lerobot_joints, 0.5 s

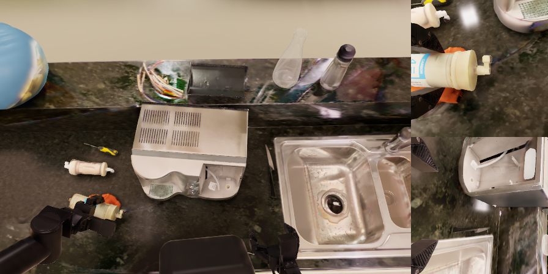R joints 58 -11 -3 -143 -8 23 2, 268 -223 131, 80 13 -58, 14 -99 -1, 103. L joints -11 82 -53 -116 -21 20 -29, 356 371 45, 38 -7 -92, -87 30 -39, 56. Camera 37 -3 1291, 44 -2 -90, -2 -100 1
{"right_j1.pos": 58.3, "right_j2.pos": -11.3, "right_j3.pos": -3.0, "right_j4.pos": -142.5, "right_j5.pos": -7.8, "right_j6.pos": 22.9, "right_j7.pos": 2.4, "right_grip.pos": 100, "left_j1.pos": -11.3, "left_j2.pos": 81.9, "left_j3.pos": -53.2, "left_j4.pos": -115.8, "left_j5.pos": -21.0, "left_j6.pos": 20.2, "left_j7.pos": -29.0, "left_grip.pos": 54}

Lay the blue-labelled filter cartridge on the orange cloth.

{"right_j1.pos": 58.3, "right_j2.pos": -11.3, "right_j3.pos": -3.0, "right_j4.pos": -142.5, "right_j5.pos": -7.8, "right_j6.pos": 22.9, "right_j7.pos": 2.4, "right_grip.pos": 100, "left_j1.pos": -7.3, "left_j2.pos": 80.5, "left_j3.pos": -49.5, "left_j4.pos": -114.3, "left_j5.pos": -21.9, "left_j6.pos": 19.8, "left_j7.pos": -29.4, "left_grip.pos": 34}
